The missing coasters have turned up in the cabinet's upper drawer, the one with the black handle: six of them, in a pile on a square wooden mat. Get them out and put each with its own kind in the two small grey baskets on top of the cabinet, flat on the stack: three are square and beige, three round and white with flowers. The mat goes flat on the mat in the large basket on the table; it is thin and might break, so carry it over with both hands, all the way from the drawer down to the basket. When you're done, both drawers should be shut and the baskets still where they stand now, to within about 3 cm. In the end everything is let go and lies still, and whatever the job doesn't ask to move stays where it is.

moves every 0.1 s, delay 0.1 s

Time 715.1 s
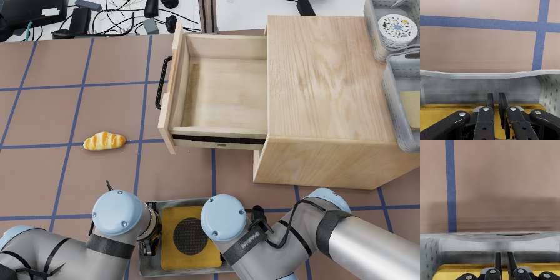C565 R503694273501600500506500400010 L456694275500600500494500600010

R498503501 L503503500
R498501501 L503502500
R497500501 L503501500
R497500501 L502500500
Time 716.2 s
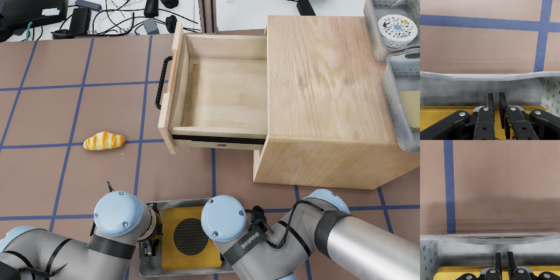C565 R503696273501600500506500400010 L456695275500600500494500600010

R502491501500500501540 L498492499501500500540
R502484502500500500540 L498486498500500500540
R502469503500500500540 L498471495500500500540
R501455503500500500540 L499458492500500500540
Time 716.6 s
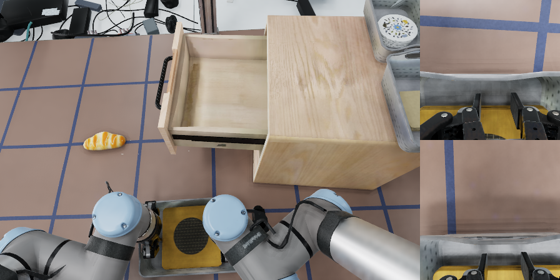C565 R503694272500600500506500400045 L456694274500600500494500600043

R502437504500500500538 L499441491500500499538
R504423505500500500539 L498428489500500499538
R510414504500500500527 L492419493500501495531
R516409503500500500512 L485413496501501491517
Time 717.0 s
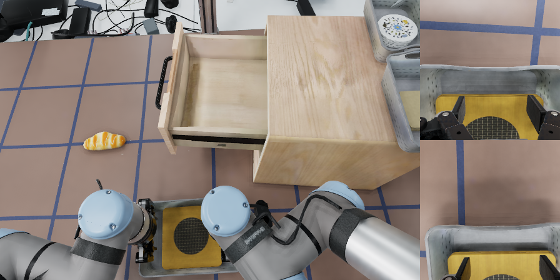C565 R504681273500600499506499400082 L456682272500600499494501600077

R515429502 L486432499501501491500
R518431501 L482431502501502489500
R519433501 L480429504501502488500
R519438501 L477426505500502487500
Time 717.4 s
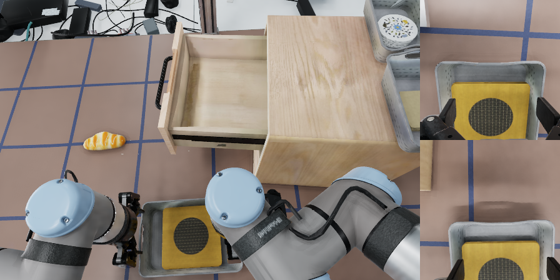C565 R508661274501600499506499400088 L452662272508600499495501600088

R518443501 L476423506500502486500
R513458501 L481439505500502489500
R508472501 L486455503501501492500
R505484501 L492470502501501495500
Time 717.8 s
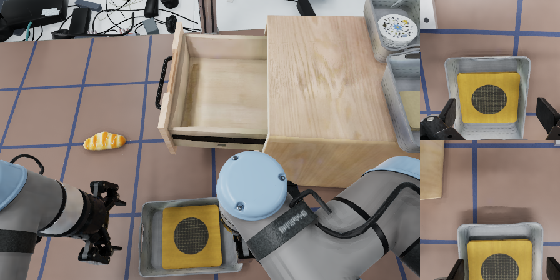C565 R511650274501600499506499400088 L447648273518598499497502600088

R502491501 L495481501501500497500
R501495501 L497487501
R501496501 L498490501
R500497501 L498492501500500499500
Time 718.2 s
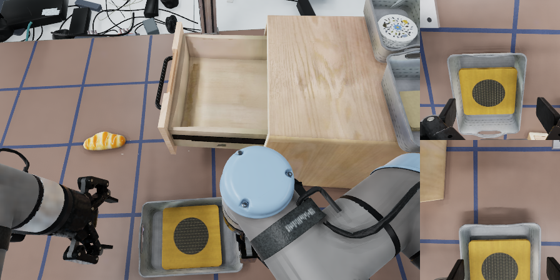C565 R512647274501600499506499400088 L445642273521598499497501600088

L498493501
L498493501
L499493501501500499500
L499494501
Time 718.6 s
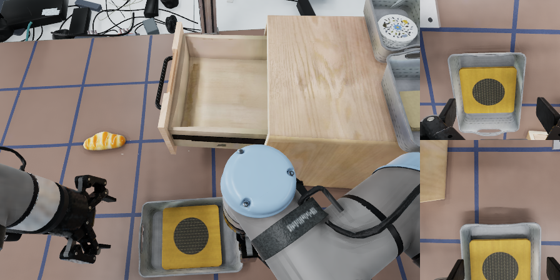C565 R512647274500600499506499400088 L445641273521598499497502600088

L499494501501500499500
L499494501
L499494501
L499494500500501499500
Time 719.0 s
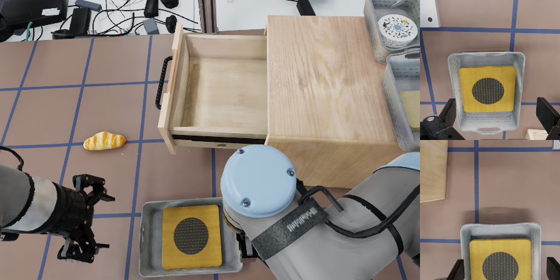C565 R512647274500600500506499400088 L445640274522598499497501600088

L499494500
L499494500
L499495501
L499496501
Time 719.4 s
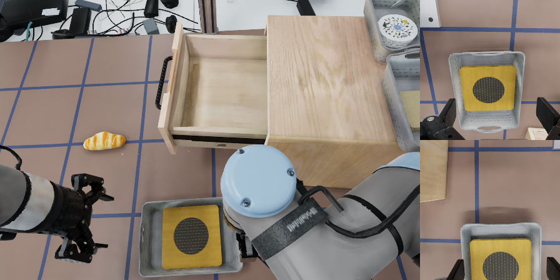C565 R512647274500600500506500400088 L444639274523597499498502600088

L500497501
L500497500
L500498500
hold
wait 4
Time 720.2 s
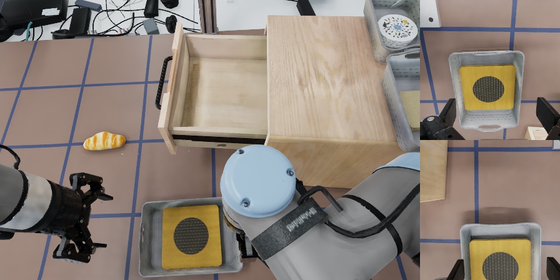C565 R512647274500600499506499400088 L444639274523597499498501600088

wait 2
L501498504500500499500
L505492515500500496500
L510484532500501493500
L517476554499502489500
L523469576499504485500
L527467598499504481500
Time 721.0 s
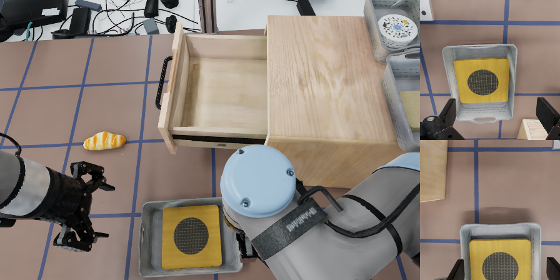C565 R512647274500600499506499400088 L447634282529596499499502600088

L531468616499505479500
L525477595499504483500
L526482605500504482500
L527490613500503480500
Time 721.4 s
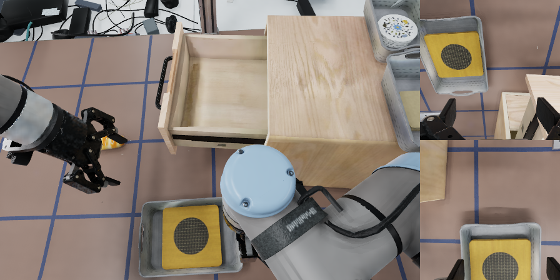C565 R512647274500600499506499400088 L453627307544590497503502600088

L528497625500503478500
L522500600500502483500
L522507602500502483500
L521513598500502483500
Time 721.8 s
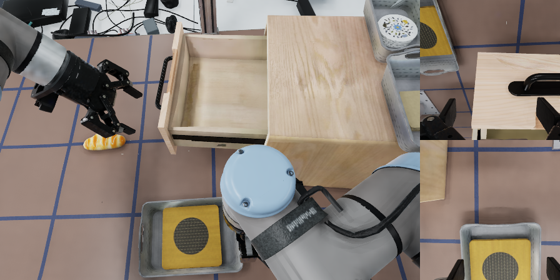C565 R512647274500600499506499400088 L459625331556583496505501600088

L520518595500502484500
L518520586500502485500
L514518566500501488500
L510514544500501492500
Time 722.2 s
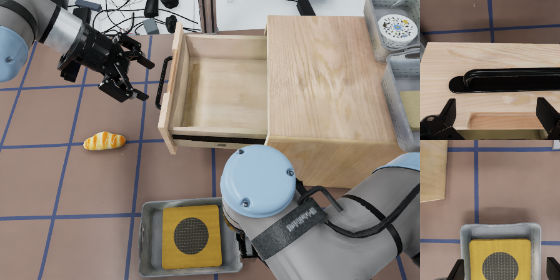C565 R512647274500600499506499400088 L464629355568573495507500600088

L506509526500500495500
L504506513
L502503506
L501502503
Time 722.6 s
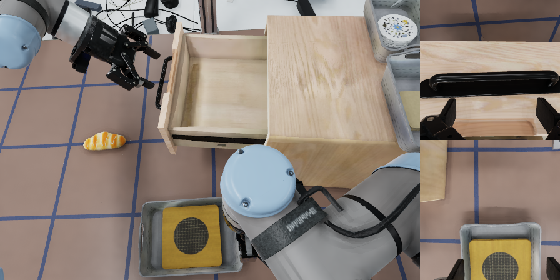C565 R512647274500600499506499400088 L465631361570571495507500600088

L501502502
hold
hold
hold
